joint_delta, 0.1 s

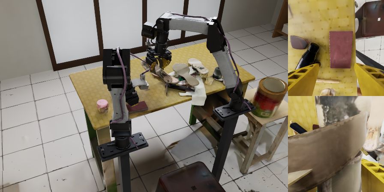R joints 41 120 118 -84 -8 38, 294 -5 153, -5 15 -99, 7 -99 -15, 63. L joints -23 82 50 -52 14 71, 213 171 58, -1 -25 -97, -100 7 -1, 71. Camera -729 521 874, 72 -32 -62, -40 -92 0

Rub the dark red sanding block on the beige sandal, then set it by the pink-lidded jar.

R497482493499497493459 L498502502489504500499
